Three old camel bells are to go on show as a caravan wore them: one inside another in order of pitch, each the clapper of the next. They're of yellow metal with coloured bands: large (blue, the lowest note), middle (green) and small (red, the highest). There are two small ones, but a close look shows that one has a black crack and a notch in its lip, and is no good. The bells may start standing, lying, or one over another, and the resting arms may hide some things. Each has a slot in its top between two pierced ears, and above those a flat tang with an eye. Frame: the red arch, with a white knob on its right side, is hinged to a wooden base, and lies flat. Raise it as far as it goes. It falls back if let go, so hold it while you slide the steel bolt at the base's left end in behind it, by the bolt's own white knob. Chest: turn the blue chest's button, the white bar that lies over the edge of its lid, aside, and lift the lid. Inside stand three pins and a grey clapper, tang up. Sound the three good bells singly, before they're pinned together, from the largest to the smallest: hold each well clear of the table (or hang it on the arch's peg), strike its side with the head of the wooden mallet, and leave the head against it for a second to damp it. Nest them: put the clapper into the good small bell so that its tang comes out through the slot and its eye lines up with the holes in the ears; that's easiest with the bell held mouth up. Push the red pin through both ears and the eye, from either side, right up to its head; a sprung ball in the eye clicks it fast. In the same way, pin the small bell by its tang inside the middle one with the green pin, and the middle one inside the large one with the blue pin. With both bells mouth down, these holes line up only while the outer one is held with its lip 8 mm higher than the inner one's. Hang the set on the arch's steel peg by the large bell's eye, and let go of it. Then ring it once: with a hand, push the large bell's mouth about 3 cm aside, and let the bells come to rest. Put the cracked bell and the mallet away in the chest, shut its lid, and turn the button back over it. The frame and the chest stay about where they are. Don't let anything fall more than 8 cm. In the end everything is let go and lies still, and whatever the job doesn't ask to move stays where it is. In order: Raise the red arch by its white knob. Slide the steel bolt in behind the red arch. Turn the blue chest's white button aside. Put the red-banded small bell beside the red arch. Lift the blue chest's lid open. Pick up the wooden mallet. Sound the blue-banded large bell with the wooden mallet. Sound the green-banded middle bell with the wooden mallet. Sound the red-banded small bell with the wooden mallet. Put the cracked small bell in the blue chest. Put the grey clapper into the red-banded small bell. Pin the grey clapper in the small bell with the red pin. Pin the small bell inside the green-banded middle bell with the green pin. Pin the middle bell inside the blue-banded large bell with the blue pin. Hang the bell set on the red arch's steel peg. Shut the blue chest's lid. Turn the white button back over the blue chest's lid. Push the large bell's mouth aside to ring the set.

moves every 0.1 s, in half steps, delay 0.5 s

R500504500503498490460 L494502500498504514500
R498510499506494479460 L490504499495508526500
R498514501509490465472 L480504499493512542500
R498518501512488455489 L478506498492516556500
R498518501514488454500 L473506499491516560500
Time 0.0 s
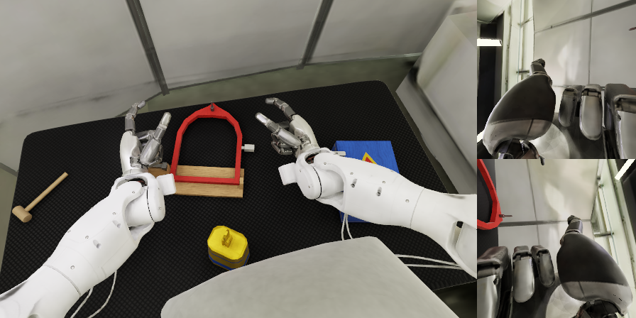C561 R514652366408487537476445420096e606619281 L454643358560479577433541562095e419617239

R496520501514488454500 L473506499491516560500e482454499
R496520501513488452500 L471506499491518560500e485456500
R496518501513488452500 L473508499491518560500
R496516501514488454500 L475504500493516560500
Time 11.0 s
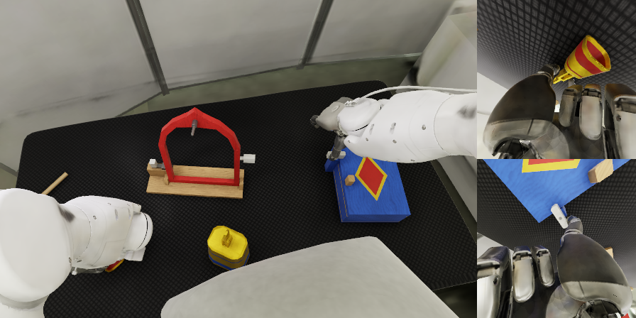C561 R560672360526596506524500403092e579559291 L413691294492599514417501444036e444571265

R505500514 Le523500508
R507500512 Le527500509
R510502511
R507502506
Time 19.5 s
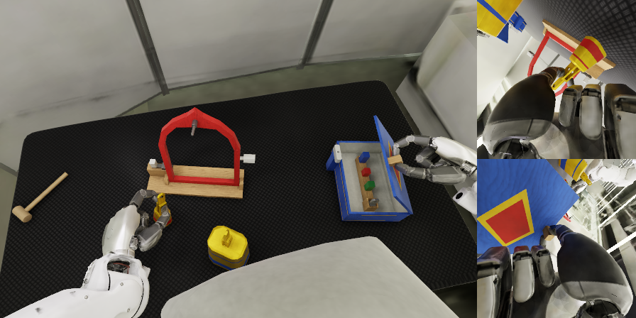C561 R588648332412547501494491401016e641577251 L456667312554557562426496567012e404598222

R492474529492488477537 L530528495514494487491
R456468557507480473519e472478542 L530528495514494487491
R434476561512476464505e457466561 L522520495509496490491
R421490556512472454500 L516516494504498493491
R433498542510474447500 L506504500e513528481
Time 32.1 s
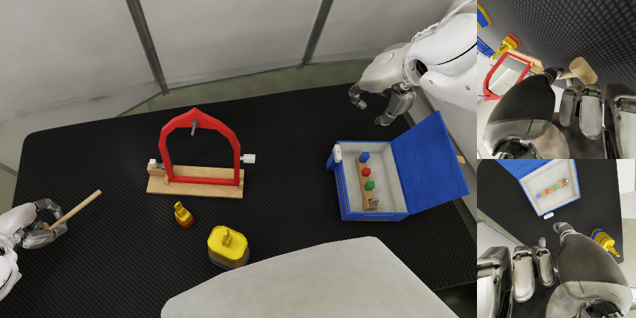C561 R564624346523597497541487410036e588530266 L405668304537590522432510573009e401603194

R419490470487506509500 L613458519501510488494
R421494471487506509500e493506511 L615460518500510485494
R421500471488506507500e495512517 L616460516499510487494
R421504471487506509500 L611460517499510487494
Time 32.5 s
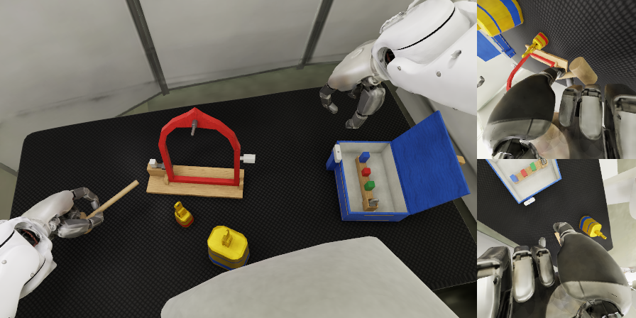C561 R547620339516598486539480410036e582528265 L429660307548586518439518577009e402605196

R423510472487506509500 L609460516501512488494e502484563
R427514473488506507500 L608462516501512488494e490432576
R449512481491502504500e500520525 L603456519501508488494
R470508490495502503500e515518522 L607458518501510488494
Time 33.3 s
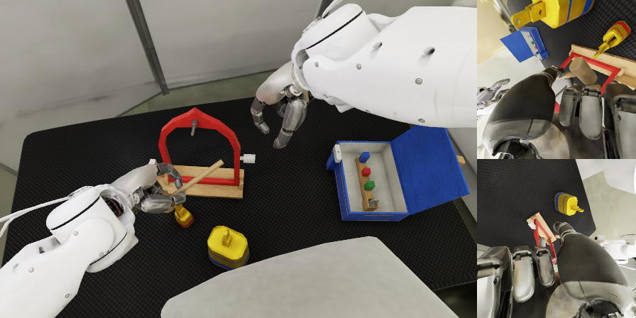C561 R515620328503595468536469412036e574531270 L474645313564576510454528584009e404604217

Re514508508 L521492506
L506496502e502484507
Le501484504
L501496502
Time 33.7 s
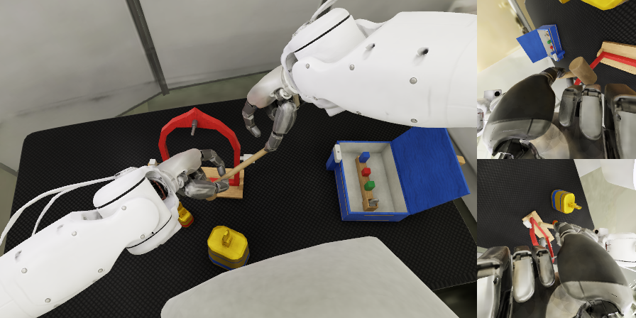C561 R512620327501594467535469412036e576533272 L497636317571570505463531588009e408593233

hold
hold
hold
hold
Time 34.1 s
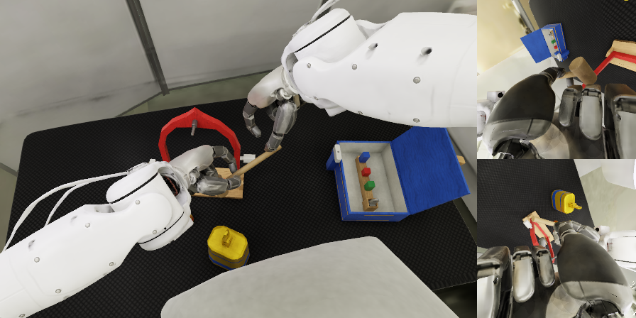C561 R512621327501594467535468412036e577533273 L500635317571570505464531588009e409591236

hold
hold
R501516496501496502500
R502534494503494505500
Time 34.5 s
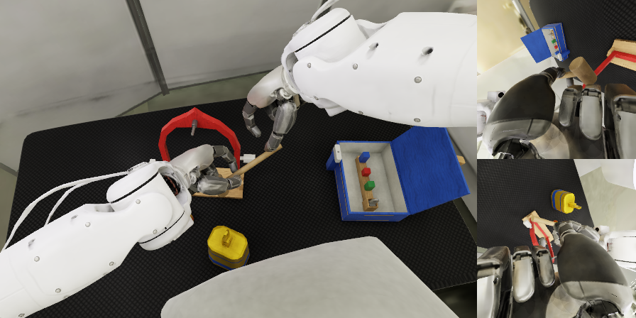C561 R512620327501594467535469412036e578534273 L500635317572570505464531588009e409591236

R499544489502496507500
R499550487502496507500
R500536492e514516516
R500520494e513512512
R501508498
hold
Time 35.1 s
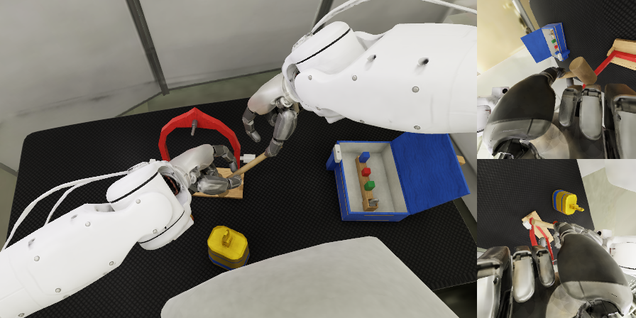C561 R512627325499595468539471412036e579535275 L500635317572570505464531588009e409591236

hold
hold
R498498499502500501464
R498500499502500501464
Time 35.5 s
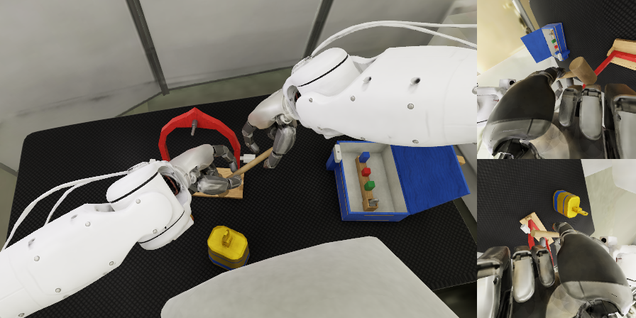C561 R512632324499595469540472413036e581538277 L500635317572570505464531588009e409591236

R499500502500500500494
R499500502500500500494
R500500500500500500494
hold
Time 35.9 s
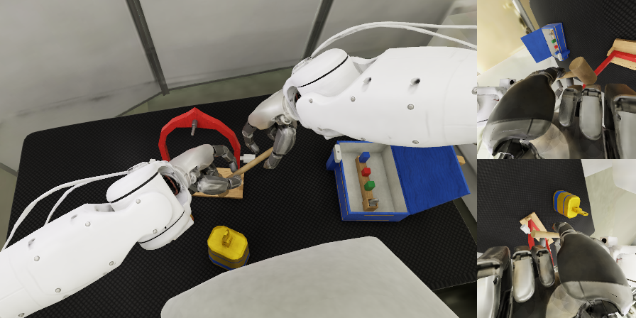C561 R512632324498595469540472413009e581538277 L500635317572569505464531588009e409591236

hold
hold
hold
L500502500500500500534
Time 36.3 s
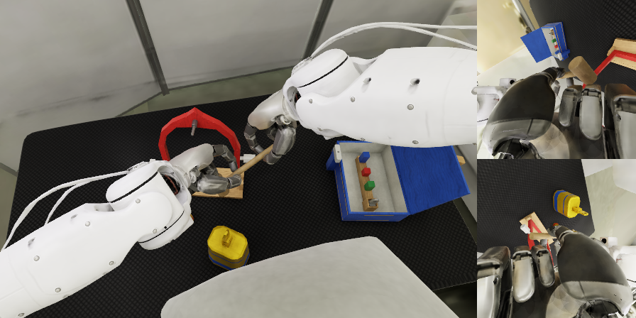C561 R512632324498595469540472413009e581538277 L500635318572569505464531588009e409591236

L500502500500500500534
L500500500500500500522
hold
hold
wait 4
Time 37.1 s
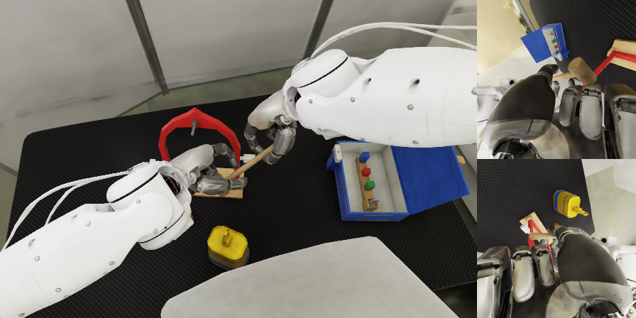C561 R512632324498595469540472413009e581538277 L500635317572569504464532588037e409591236

L490490499
L480480499
R513506505 L469476494501510502500
R528510511 L462474488505518503500e483458471
R541514509510484509494 L470486482511528507500e486460474
R550516505521468516494 L481496477516538510500
R540508496528458520494 L485498471516538510500
R529500491533452525494e575516491 L484494467514538510500
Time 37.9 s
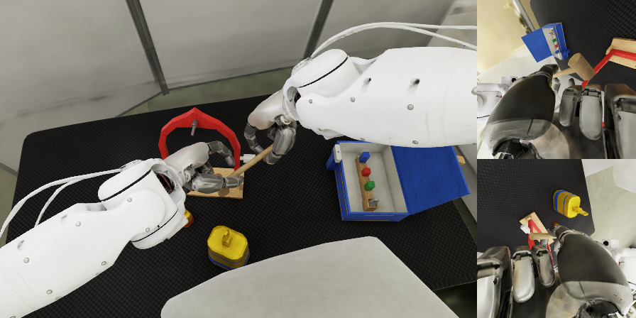C561 R513632325498595469540472413009e582538277 L497632316571570502467531589037e408588233

R526498488533450525494e575524491 L485496461514538510500
R526500488531452525494 L486500457516538510500
R526500488531450525494 L490518452516538510500
R528502489533450525494 L495534449516538510500
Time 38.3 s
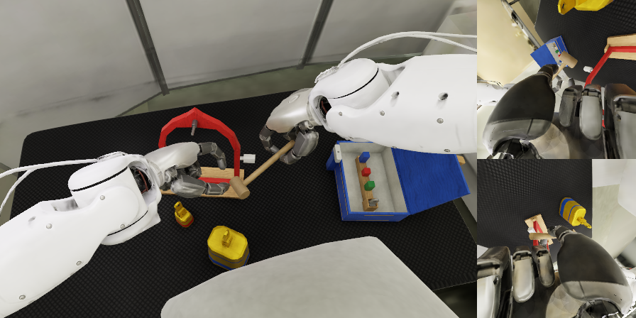C561 R522635326496598480556486418009e590539277 L492630312567574493486521597037e405584229

R526502488531452523494 L501550449514534510500
R524502488529454522494 L504562453514528508500
R517500492521468516494e537536499 L504548470509518504500
R512502495512480509494e532532498 L503530482503510503500
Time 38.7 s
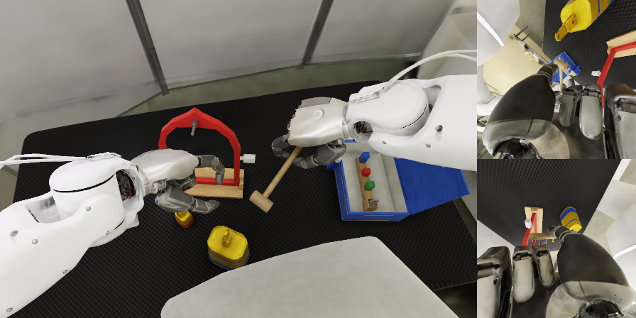C561 R529636323479598503585520451009e605545275 L489631302556581484518507598037e403583224

R505500497505492505494 L502512492502506501500
hold
hold
hold
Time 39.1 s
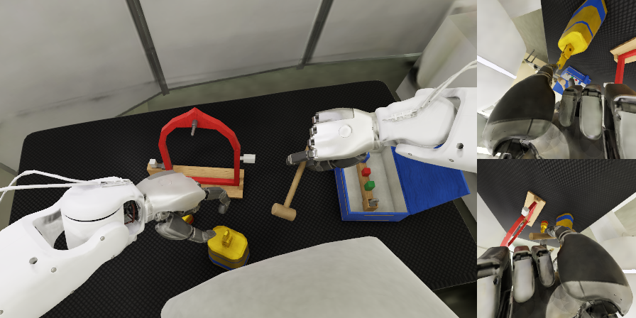C561 R534636321462591513591540486009e613550274 L490642293547586481538500593037e403585222

hold
L509516498
L516530496500504500500
L520538493
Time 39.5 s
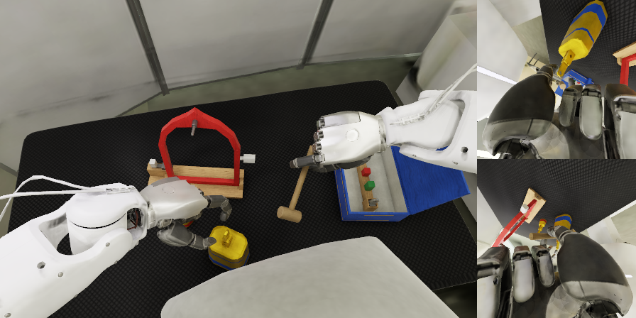C561 R534636321459590513590542490009e616553274 L490643292546587480540499591037e403586223

L525544490500504500500
L517532492
L509518496
L502506499
L501502498
hold
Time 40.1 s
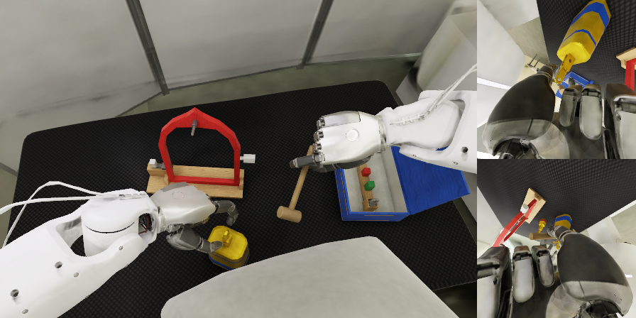C561 R534636321459590513590542490009e616553274 L494651290546587479543499590037e404588226

hold
R509514498492508498494 L500500500500500500461
R518528496483516494494 L500500500500500500461
R531548494470528488494 L500500500500500500488
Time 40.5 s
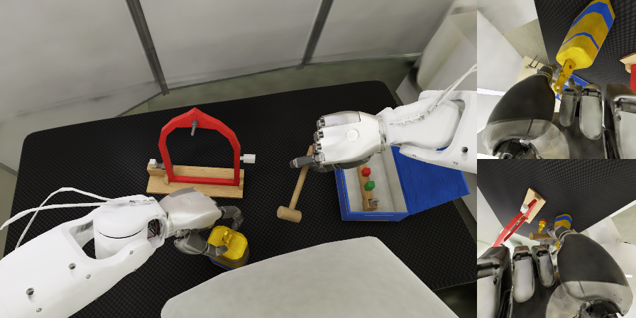C561 R534636321459590513590542490009e616553274 L495653290545587479543499590037e405589227

R538564489462538486494 L500500500500500500488
R540568488460540487494 L500482500500500500488
R540566488460540487494 L500462500
R540564490462538486494 L499434502
R538560489462536486494 L499416502
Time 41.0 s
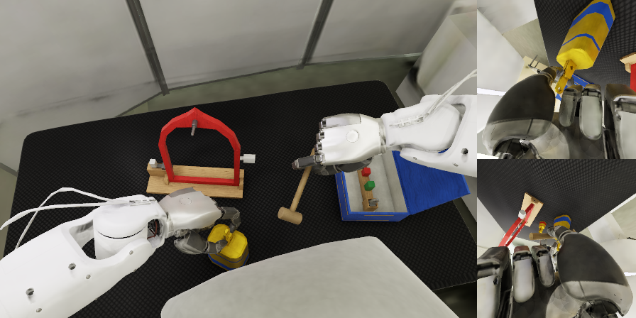C561 R538642320465593506589536473009e616554274 L495653290546587479543499590015e404589227

R527544493473526491494 L499408502
R516528494485516494494 L500410500
R509514498492506498494 L500412500
R502504499e509510498 L500410500
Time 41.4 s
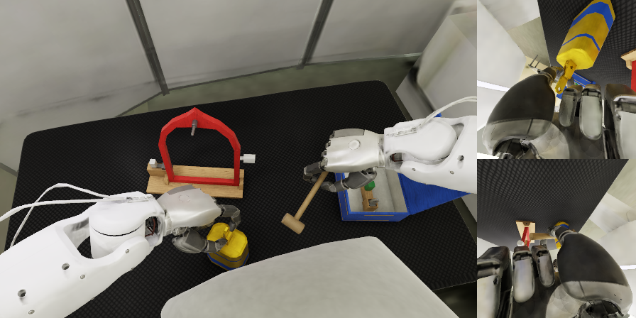C561 R545654318472596489580517443009e616557276 L495647290545587479543500590015e404587226

Re509508496 L503408503
L507408506
L517438544502496501490
L528464582501494502490
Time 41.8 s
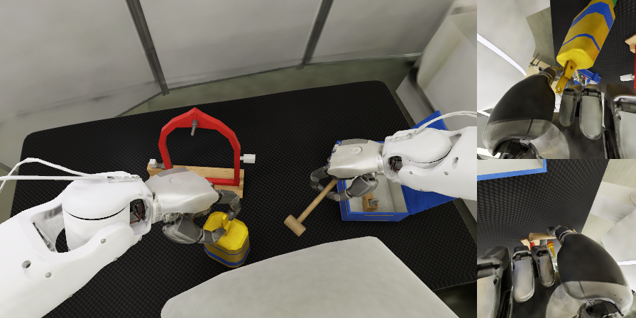C561 R550663317476594477569500428009e617560277 L495626290545587479543500590015e403580223

L515522585500490500490
L498570578501488498490
L503596550498486499490
L519602523498486499490
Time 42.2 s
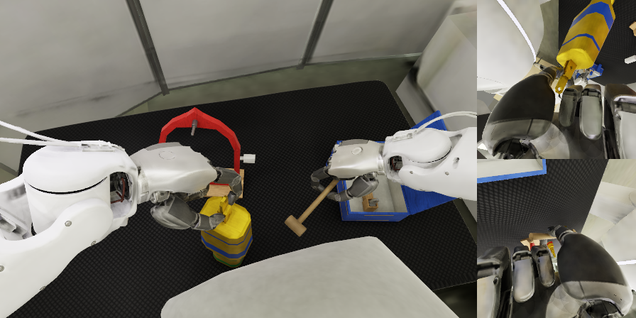C561 R550662317475594477570501428009e617561277 L497609294545587480541499591015e404576225

L519576507501490498490
L515546500501494498490
L506520500
Re507506496
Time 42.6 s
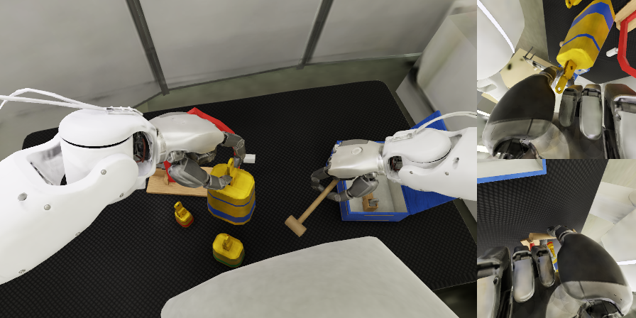C561 R550662316475594477570501428009e617561277 L499620310547587484533499594015e409577235

Re507506496
hold
hold
hold
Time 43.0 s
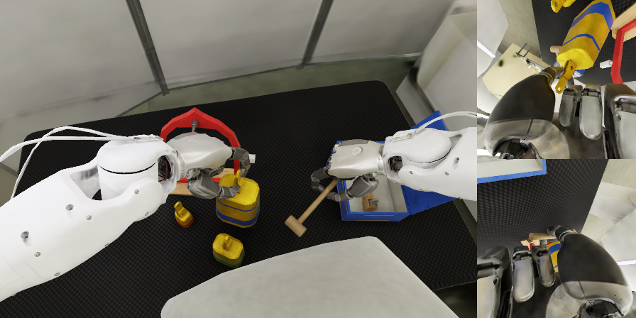C561 R550662316475594477570501428009e618561277 L501632311548587487528500596015e410582238

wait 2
R486500505
R471500509
R424500523500502500494
R381502535498502501494
R423504517
R479504501
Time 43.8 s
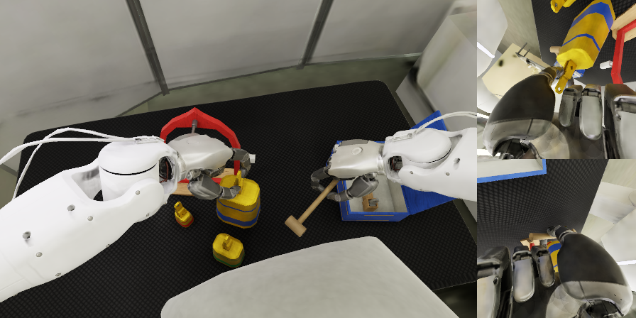C561 R549662317475594477570501428009e616562279 L501632311548587487528499596015e410582238

hold
R498498501
hold
hold
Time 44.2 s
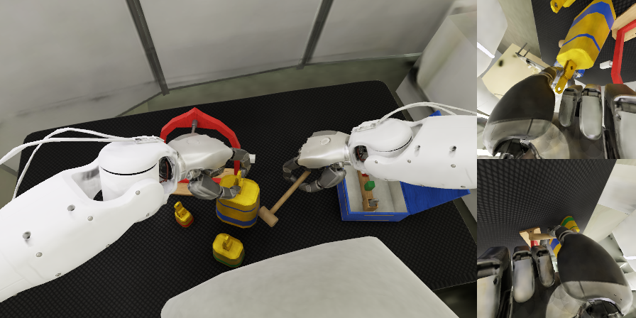C561 R533662322474594476569501428008e608563284 L501632311548587487528499596015e410582238

hold
R498500501
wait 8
R534500490 L481482503501492498490
R567500480 L459464508502486499490
R569500481 L420454498502478499490
R558498484 L394450485503472497490
R531498492 L380460471503472497490
R507498498 L379474456503476497490
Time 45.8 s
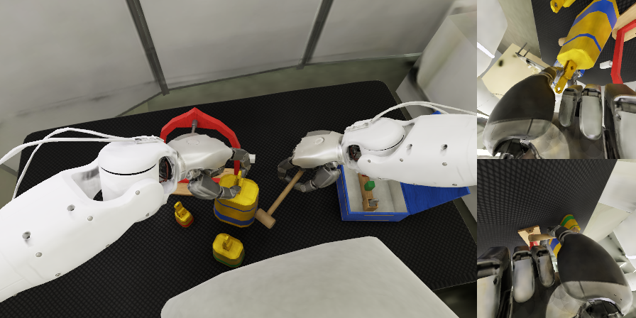C561 R534663321474594476569500428008e609564284 L500630311549586488526499597015e409582235

L393490458502480499490
L407498461501482498490
L428500467501486498490
L444504475500490500490
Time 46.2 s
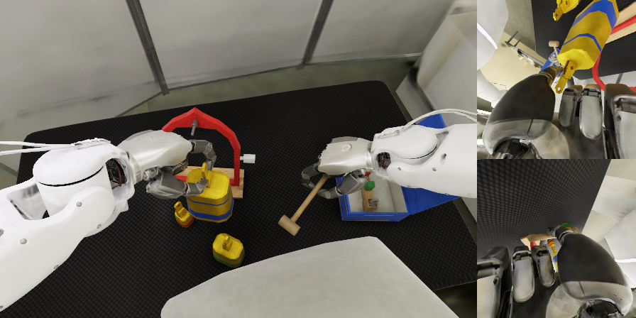C561 R546663318474594476569500427008e615563279 L480621308553585499508496600015e402581218

L454506478500492500490
L456506480500492500490
L452508479500492500490
Re509508496 L444510475500492500490
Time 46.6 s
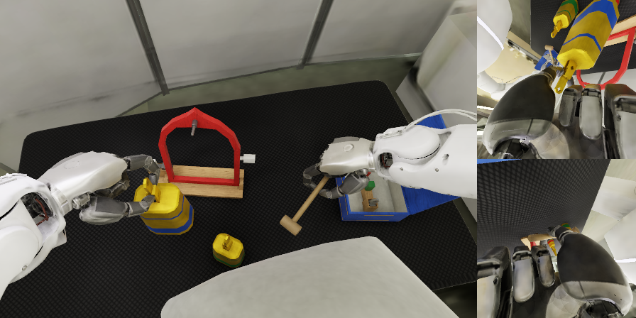C561 R546662318474594476569500427008e616563279 L461619299554584507495495600015e399583198

Re509508496 L422520467500488500490
L403528460500482500490
L392538461498480499490
L387546466498480499490
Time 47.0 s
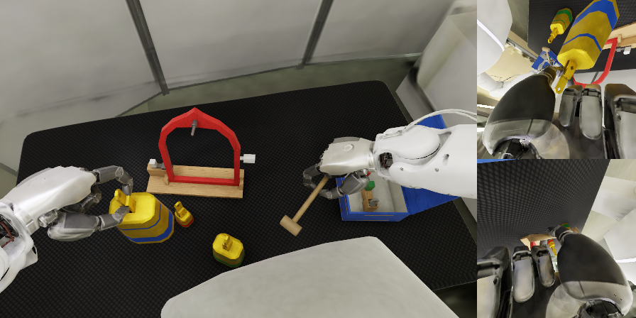C561 R546662318474594476569500428008e616563279 L451620295554583510490494599015e400585187

L388558477498480501490
L392566486496480501490
L404574502496480501490
L415578517496480501490
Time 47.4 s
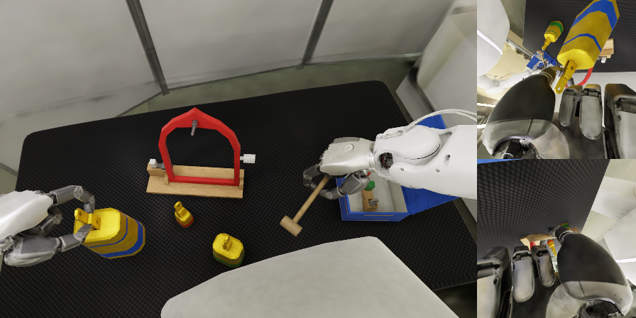C561 R546662318474594476569500428008e617563279 L435624288553583515481494598015e403587177

L444558516498488501490
L466536512498494501490
L486518507
L498506501
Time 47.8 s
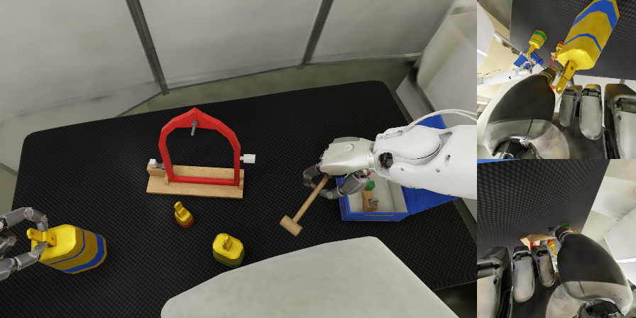C561 R546662318474594476569500428008e617564279 L408639285550584523464496593015e404587173

hold
hold
L499514498
L499528498501498498490
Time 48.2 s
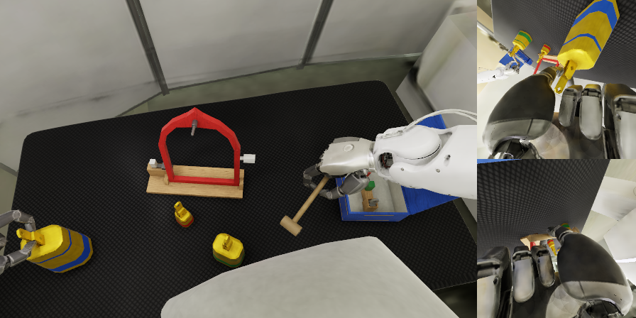C561 R546662318474594476569500428008e617564278 L400648287548584525458498591015e402587179

L501528498
L501524498
L501512498
hold
hold
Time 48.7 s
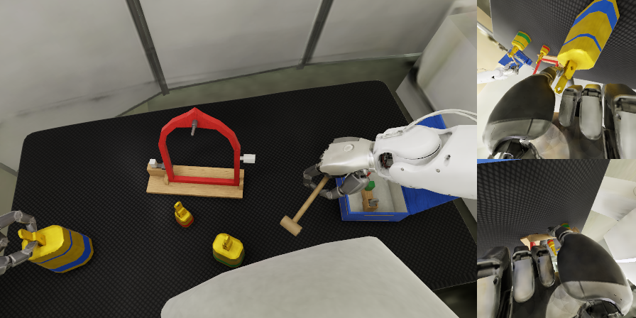C561 R546662318474594476569500428008e617564278 L400651287548584525457497590015e402587179

hold
L498502499500500500528
L498502499500500500528
L500502500499500502520
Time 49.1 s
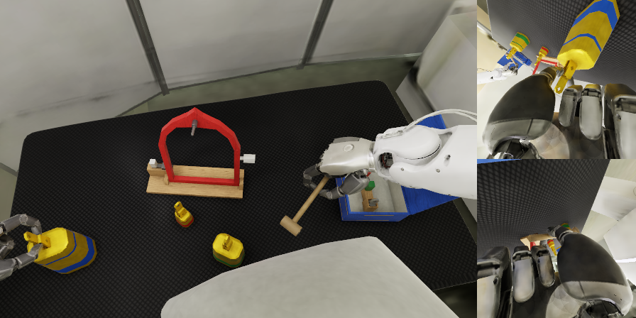C561 R546662318474594476569500428008e617564278 L400653287548584526457497590015e401587181

hold
hold
hold
hold
hold
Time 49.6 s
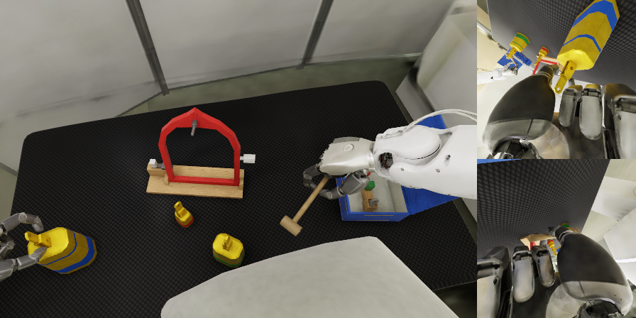C561 R546662318474594476569500428008e617564278 L400653287548584525457497590037e401587180

hold
L489482493
L480464489
L500434492500508500500
L522410495500516500500
L563416504502526501500
L596432511503534503500
L611468508501534504500
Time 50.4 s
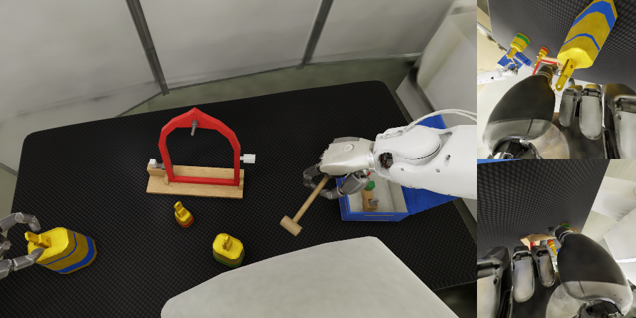C561 R546662318474594476569500428008e617564278 L398650286548584525457497590037e402587179

L618496506499532502500
L614518505499528502500
L608530506501526502500
L605538503499524502500
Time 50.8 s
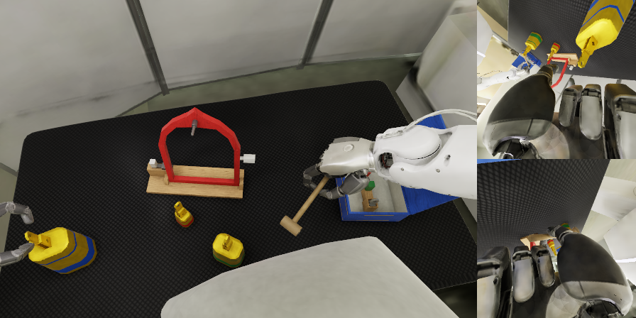C561 R546662318474594476569500428008e617564278 L410632287551584517475496597037e402587177

L605544503498524501500
L609550504498526501500
L612554505499526502500
L616552506499526502500
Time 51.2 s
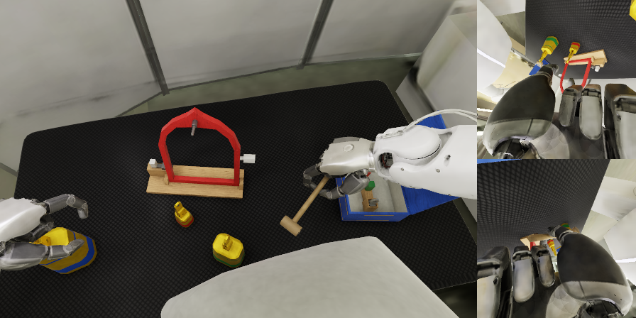C561 R546662318474594476569500428008e617564278 L435635288552585506497495600037e401586183

L620548507497528503500
L619534511495530503500
L616524514496530501500
L586514510498522499500e521518578
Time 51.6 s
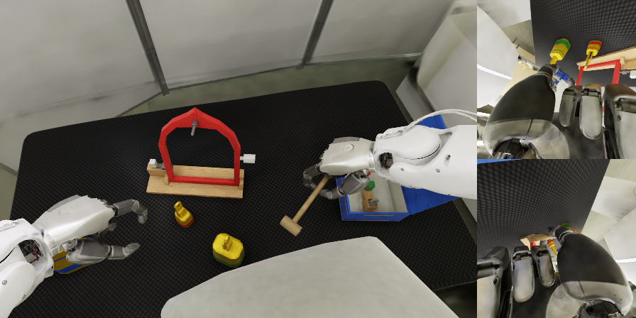C561 R546662318474594476569500428008e617564278 L455644289551586497513496599037e399586195

L554506506498514499500e517516546
L524504502498506501500
L506500500
hold
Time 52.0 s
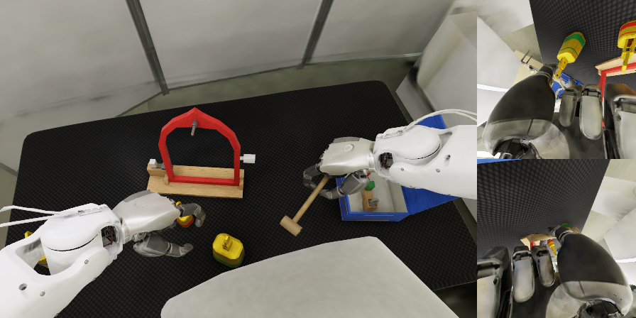C561 R546662318474594476569500428008e617564278 L483653291547587483536499593037e401588216

hold
L509514496
L516528494500502500500
L521538491
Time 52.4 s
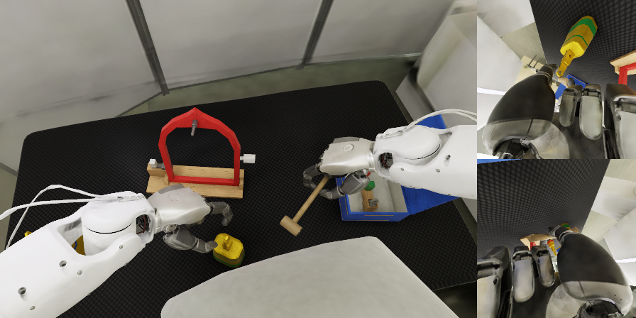C561 R546662318474594476569500428008e617564278 L490654292545587480542499591037e404590226

L523544490501504498500
L517532492
L510518494
L504506499
hold
